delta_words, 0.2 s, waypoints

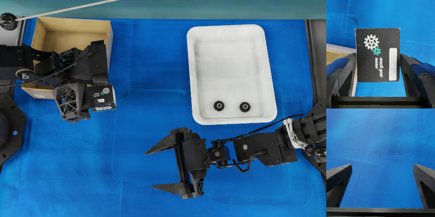R -27 698 72, -92 37 -15, -16 -1 99, 70. L -159 650 236, 41 91 4, 13 -1 -99, 47. Camera 801, -1 95 30, 100 1 0

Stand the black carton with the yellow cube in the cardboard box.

R left 4 up 13 near 10 ccw 1 tipleft 1 close 1 L left 7 up 25 away 32 ccw 4 tipright 2 close 5
